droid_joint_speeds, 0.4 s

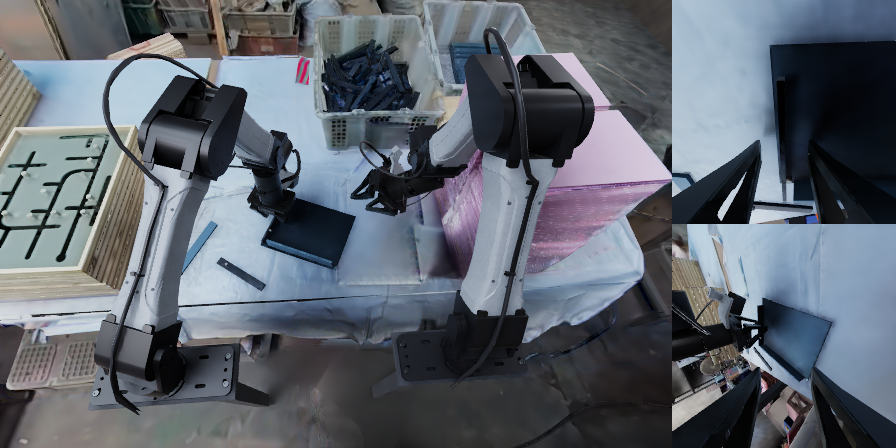R joints -1 127 56 -4 -44 19, 363 -122 128, 19 68 -70, -17 -68 -71, 53. L joints -19 150 89 -29 0 5, 393 96 25, -1 0 -100, -40 -91 0, 49. Camera -72 -4 768, 50 -7 -86, -7 -100 4

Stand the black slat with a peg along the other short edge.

[0.00, 0.00, 0.00, 0.00, 0.00, 0.00, 0.45, 0.00, -0.21, -0.11, -0.10, -0.02, -0.08, 0.49]
